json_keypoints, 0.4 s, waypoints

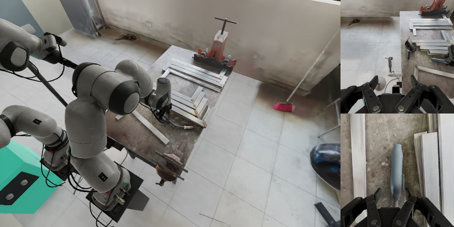R 510 -223 45, -2 2 -100, 98 -20 -2, 72. L 351 266 411, 50 -1 -86, 0 -100 0, 89. Camera 1 -559 971, 49 28 -83, 49 -87 0
{"right": {"points": [512.5, -225.2, 165.1, 465.0, -214.0, 46.3, 554.8, -232.4, 44.0]}, "left": {"points": [290.0, 266.6, 514.6, 350.4, 211.3, 411.2, 350.8, 320.5, 410.8]}}

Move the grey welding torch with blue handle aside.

{"right": {"points": [516.1, -224.6, 143.4, 470.9, -215.6, 23.3, 561.5, -234.2, 23.5]}}
